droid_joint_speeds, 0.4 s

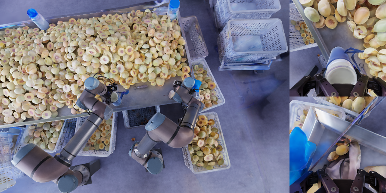R joints 43 -59 100 -138 -91 -69, 541 -685 16, 8 -10 -99, -39 91 -12, 75. L joints 48 -66 81 -109 -104 75, 541 -93 203, -12 -23 -97, 89 -46 0, 83. Camera 248 -282 1354, 21 -4 -98, -19 -98 0

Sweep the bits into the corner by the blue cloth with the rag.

[0.00, 0.01, -0.01, 0.01, 0.02, -0.11, 0.11, 0.00, 0.04, 0.10, -0.14, 0.00, 0.00, 0.51]
